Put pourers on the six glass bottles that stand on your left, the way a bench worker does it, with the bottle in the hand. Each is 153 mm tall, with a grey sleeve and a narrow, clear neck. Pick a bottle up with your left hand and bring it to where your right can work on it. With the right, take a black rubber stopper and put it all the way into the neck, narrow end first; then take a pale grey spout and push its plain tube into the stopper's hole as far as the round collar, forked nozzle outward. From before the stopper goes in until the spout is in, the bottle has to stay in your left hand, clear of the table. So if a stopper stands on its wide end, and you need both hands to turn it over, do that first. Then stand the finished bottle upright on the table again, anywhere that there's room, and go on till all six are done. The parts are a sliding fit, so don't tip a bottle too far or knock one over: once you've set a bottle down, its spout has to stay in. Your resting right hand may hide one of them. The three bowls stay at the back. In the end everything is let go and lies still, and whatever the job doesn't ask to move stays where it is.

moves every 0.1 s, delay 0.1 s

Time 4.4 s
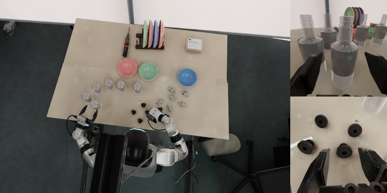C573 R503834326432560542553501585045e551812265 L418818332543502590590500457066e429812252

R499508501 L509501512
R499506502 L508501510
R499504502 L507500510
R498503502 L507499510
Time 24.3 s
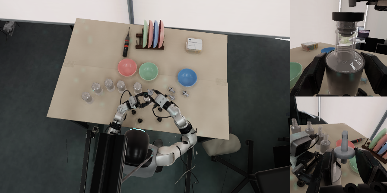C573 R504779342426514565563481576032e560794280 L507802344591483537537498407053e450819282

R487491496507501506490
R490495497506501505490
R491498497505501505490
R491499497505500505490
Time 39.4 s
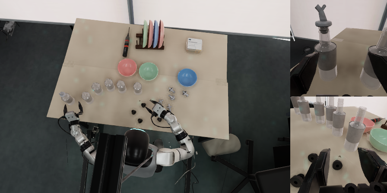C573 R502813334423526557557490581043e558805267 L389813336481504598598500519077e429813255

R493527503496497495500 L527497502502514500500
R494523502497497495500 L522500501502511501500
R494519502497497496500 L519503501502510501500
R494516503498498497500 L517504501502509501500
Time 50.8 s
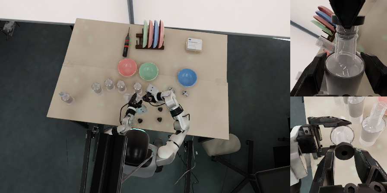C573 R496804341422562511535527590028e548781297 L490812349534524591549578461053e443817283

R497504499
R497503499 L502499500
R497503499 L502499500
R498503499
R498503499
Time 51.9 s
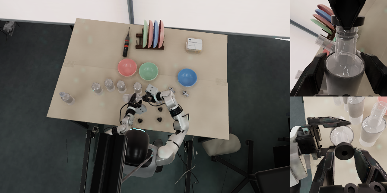C573 R496805342422562511535527590028e548782297 L489813349533525591549578461053e443817283

R499502499499500500516 L502498499
R499501498499500500510 L499500500
R503500500 L492505503498497502490
R503500500 L492505503498497502490
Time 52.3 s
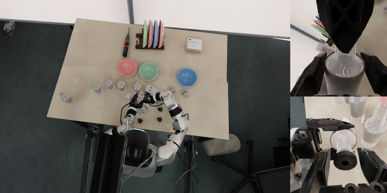C573 R495806341422562510534528590042e547782297 L492811348537522590549578461053e443817283

R502499501 L492505502498497502490
R505496500 L493504502499497501490
R509492499 L495502502
R517487498 L497501501
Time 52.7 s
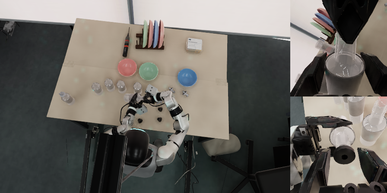C573 R497805341423563511535528589042e548781296 L491812348535524590549578461053e443817283

R523483497501500500500 L498502500
R527489498504501500500 L498500500498500498490
R527497500505502499500 L498498500497502496490
R526508503507503499500 L499494499495505490490
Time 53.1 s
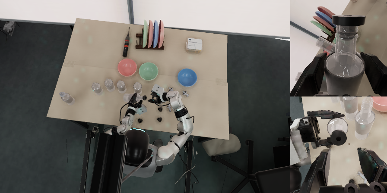C573 R506802341424563514538526589042e553779293 L490812349535524591550577460053e442817283

R526514506509504498500 L499490498494507486490
R526518508510504497500 L499486498493509483490
R526517510511505496500 L499484498493510481490
R527518510511505496500 L499483497493510480490
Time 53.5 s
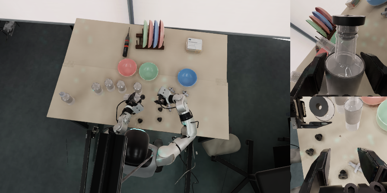C573 R515808342426563523543518589042e558783288 L489810349545526586558565450053e441817281

R528518510511506496500 L499483497493510480490
R528518510511506497500 L499483497493510480490
R529517510511506497500 L499483497492511480490
R530517511511506496500 L499484496492511480490
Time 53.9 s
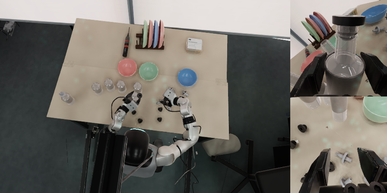C573 R525816344430563534549507587042e561787283 L487805348559521578565545439053e440818278

R530517511510506496500 L498486497491510480490
R529518510510506496500 L499486496492510480490
R525516508509505497500 L500488497492510483490
R520512506507503497500 L501489497495508486490
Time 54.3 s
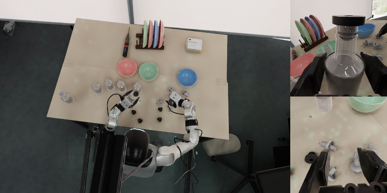C573 R534823347436562546555495583042e561790280 L486801348570514570567523429053e441818278

R516510505506503498500 L502491497496507489490
R514509504505503498500 L502493496496507490490
R512508503504502499500 L502493496497506491490
R510506503503502499500 L503494496497505492490
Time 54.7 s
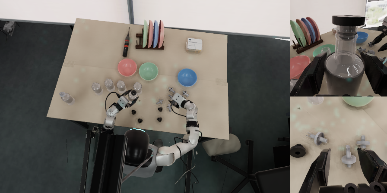C573 R540827349439560552558489581042e561793279 L485798348575508565565511424053e442818279

R509506502 L504495497497505493490
R506505501501501499500 L504496497498505495490
R506505500502501499500 L504496497498505495490
R506504501503501499500 L504496496498505495490
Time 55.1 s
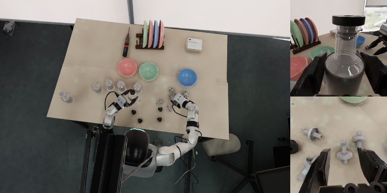C573 R542829349441559555559486579042e560794279 L484797348577505564563505423053e443818279

R507505501 L504495496498505494490
R505504501 L504496497499504496490
R503502500 L505497497499504497490
L505498497500503498490
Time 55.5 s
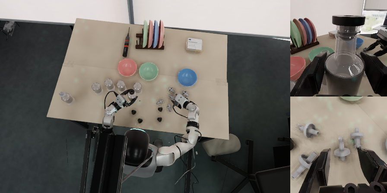C573 R544830350442558556560485578042e560794279 L484797348578503562562501422053e443818280

L505498496500503498490
L505498497500503499490
L504498497
L503499498
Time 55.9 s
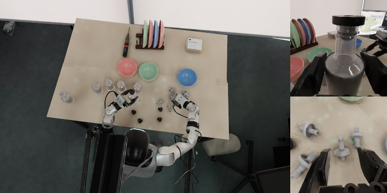C573 R544830350442558556560485578042e560794279 L485796348579503561561500421053e443818280

hold
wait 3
R500503501499501499500
R499505501498502498500
R498510503495503498500
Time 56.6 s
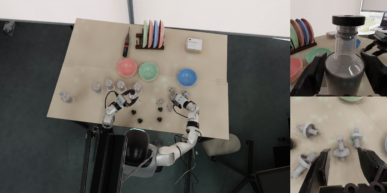C573 R544830350442559557560484578042e559794280 L485796347580503560560500420053e443818280

R496514503494503498500
R498512502495503498500
R500512501496503498500
R499510502497502499500
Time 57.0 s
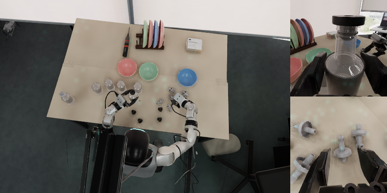C573 R544834351445563555563487577042e558795281 L485796347580503560560500420053e443818280

R498510502
R499510502
R498510502
R498508502
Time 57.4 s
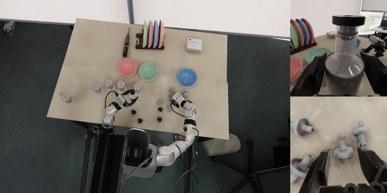C573 R543837352446564555564488576042e556795283 L485796347580503560560500420053e443818280

R499507501
R499506501
R498504500499500499479
R499503499499500499479
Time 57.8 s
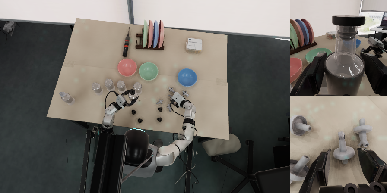C573 R543839353447564555564488576037e555796284 L485796347580503560560500420053e443818280

R499501499499500499489
R500502499499500499490
R500502499500500500490
R500502499
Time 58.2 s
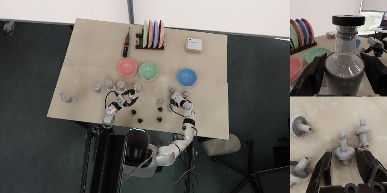C573 R542839353447565555564488576033e555796284 L485796347580503560560500420053e443818280

R500502499
hold
hold
hold
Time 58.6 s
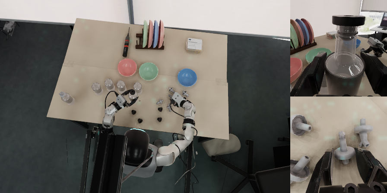C573 R543839353447564555564487576033e555796284 L485796347580503560560500420053e443818280

hold
R499496499 L501501500
R499491499 L502501500
R495477502500500502490 L505502500499501499490
R491464506502500505490 L507503499498502499490
R492470505502500505490 L505503500
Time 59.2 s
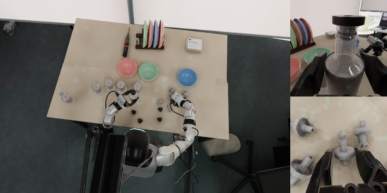C573 R542836352447565554564488576033e557795283 L487796347581503559559500419053e443818280

R487468506503500508490 L505503500
R484464508504501510490 L506504500498502499490
R482458509505501511490 L507504500
R479456508505501512490 L506504500499502499490
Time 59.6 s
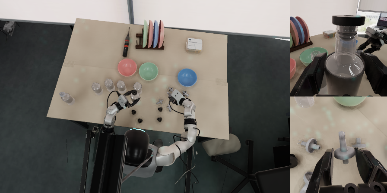C573 R538826354442560556565492576033e559793282 L489798347582503557557498418053e444818280

R478456507505501513490 L507503500499502499490
R476456506505501514490 L507503500
R485469505504501510490 L505502500
R483469503505501511490 L505502500499501499490
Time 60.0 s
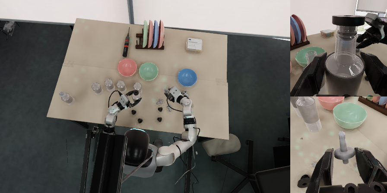C573 R530814356436549559567498575033e559791282 L491799347583504555555496417053e445819281

R479465502506501513490 L505502500498501499490
R472459501506501515490 L507503500498502499490
R472460498505501515490 L507503499
R472461496505501515490 L507504499498502499490
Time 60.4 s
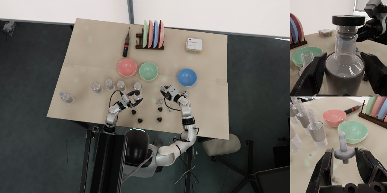C573 R523803356431537562568503573033e559792283 L493799346584504554554495416053e446819281

R472460495506501515490 L507503499
R482472497504500510490 L505502500
R482473495504500510490 L505502500499501499490
R478471493504501511490 L506502500499502499490
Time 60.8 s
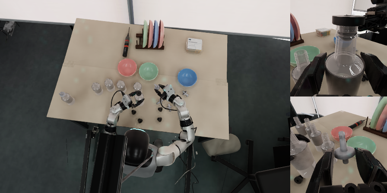C573 R515794355428524565568510573033e557794283 L495801346585504552552493415053e447819281

R471464489506500514490 L508502500
R471468486505501514490 L508502500499502499490
R474474485505501513490 L507503500499502499490
R477478485504500511490 L506502500
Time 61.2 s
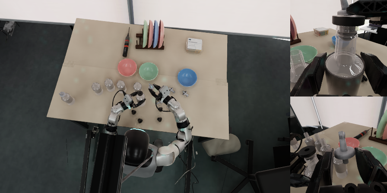C573 R505785352426510567567516572033e554798284 L497802346586504550550491414053e447819282

R483482488504500508490 L506502499499502500490
R486488489503500507490e488513499 L506501499
R488493490503500506490e488514497 L506502500499502499490
R490495491503501505490 L506503500
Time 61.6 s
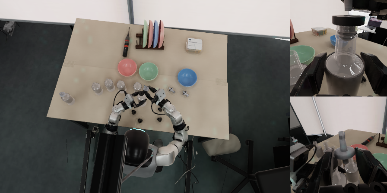C573 R498780347425501567565521573033e550802284 L499802346587505548549490413053e448819282

R494496494503502503490 L506502500499501499490
R496496496502501502490 L504500499
R498499498 L504501499499501500490
R499503498 L506502499499502499490
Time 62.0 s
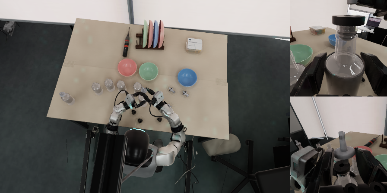C573 R496780345426497568565522572033e548805282 L500803346588505547547489413053e449819282

R499505498 L507502500
R498503498 L506502500499502499490
R498502499 L505500499
R498500499 L504500499
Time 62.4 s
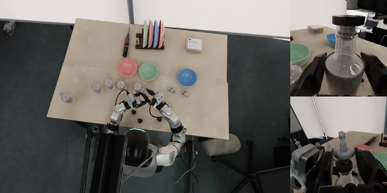C573 R497782345427497568566523572033e548806281 L502804346589505546546487412053e449819283

R498499499 L503499499
R498498499
R499498499
R499498499
R499498499
hold
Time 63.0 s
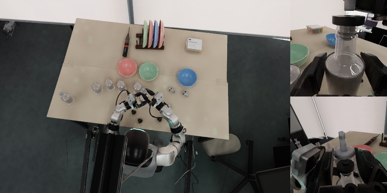C573 R496782345427497568566522572033e548807281 L502804345589505545545487412053e449819283

hold
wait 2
R500501500500500501490
R500502500500500502490
R500504500
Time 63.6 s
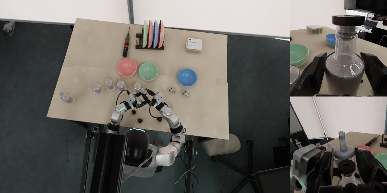C573 R496782345426496568565523572033e547807280 L503804345589505545545487412053e450819283

R500505500
R500507500
R500508500
R500506500
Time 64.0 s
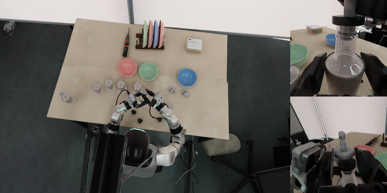C573 R496784344426495568565523573033e547808279 L503804345589505545545487412053e450819283

R500506500
R500508499
R500507500
R500506500
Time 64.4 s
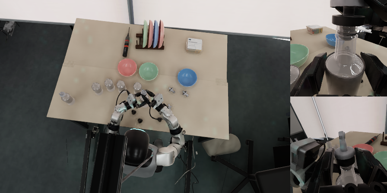C573 R496786344427495568565523572033e547809278 L503804345589505545545487412053e450819283

R500507499
R500507499
R500507500
R500508500
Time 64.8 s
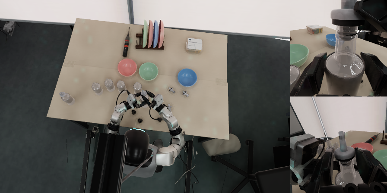C573 R496788344427495568565523572033e547810276 L503804345589505545545487412053e450819283

R500507499
R500504500
R499504500
R499504500
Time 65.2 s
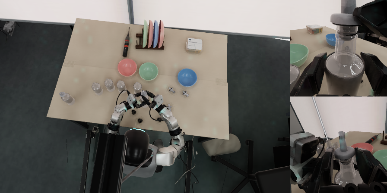C573 R496789344427494568565523573033e547810276 L503804345589505545545487412053e450819283

R499504500
R499504500
R500504500
R500504500
R500503499
R500503499
R500502499
R500502500
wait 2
R500501500500500500514
R500501500500500500513
R500500500500500501508
R501492501503501502500 L500504499
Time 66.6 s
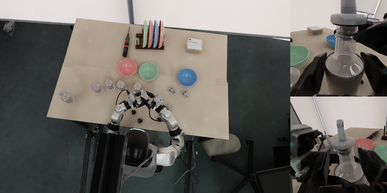C573 R496792343426497567565524572044e547811275 L502803346589504545545488412053e450819283

R501492501503501501500 L500503500
R501494501 L500503500
R504494497 L500503500
R507493494
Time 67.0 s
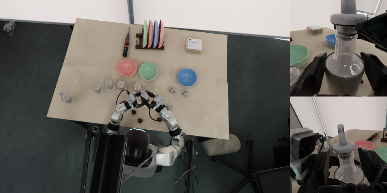C573 R496790344427495568565523572044e547811275 L502803345589504545545488412053e450819283

R514490487
R518488482
R520484480 L493499499500498500490
R519480480 L485496499500495501490
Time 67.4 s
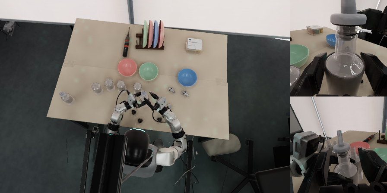C573 R502787340427495569566522572044e551809272 L502804345589505545545487412053e449819282

R513483486 L472493500501491501490
R508488490 L463491502502488501490
R504493495 L465492503501489501490
R502496497 L464494504502488501490
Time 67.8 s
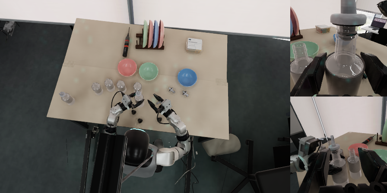C573 R506781335427494568566522572044e554807270 L493803346584506554554488417053e446819279

L461497504502487501490
L457500505502486501490
L471497504502491501490
L471498503502491501490
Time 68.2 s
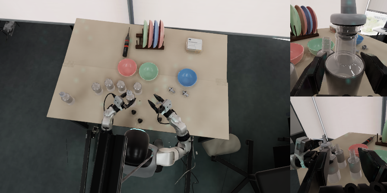C573 R507780335427494568566522572044e555807270 L480803347575507566566489426053e443820275

L466500502502490501490
L457503503502487501490
L470499503503491501490
L469501503502491501490
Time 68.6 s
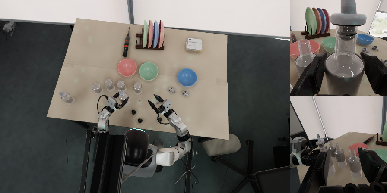C573 R507780335427494568565523572044e555807270 L468803348567506574574490434053e441820272

L465503503501489502490
L456506503501486502490
L469503502501490502490
L468503502502490502490
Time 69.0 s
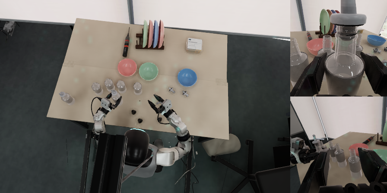C573 R507780335427495568565523572044e555807270 L457804349557506582582491443053e439819269

L464504502502489502490
L455507502501486502490
L468505501500490502490
L468505501501490503490
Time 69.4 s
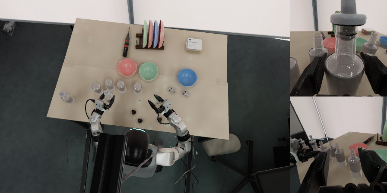C573 R507780335427495568565523572044e555807270 L445806349547505588588492454053e439819267

L463505502501488503490
L454507503501485503490
L467505501500490503490
L466505502500489503490
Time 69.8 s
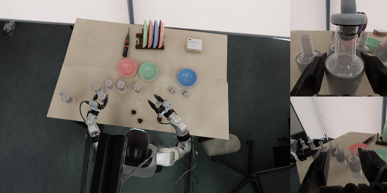C573 R507780335427495568565523572044e555807270 L434808350535504593593493465053e438819266

L462505504501488503490
L454507505501485503490
L454505509501484504490
L454505512501483504490
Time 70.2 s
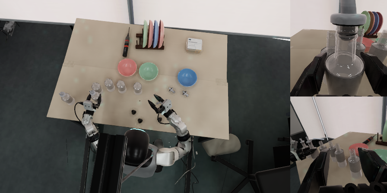C573 R507780335427495568565523572044e555807270 L422810352522504597597495478053e437818268

L457504513501483504490
L460504517501484504490
L464503521500484504490
L467503522500486504490
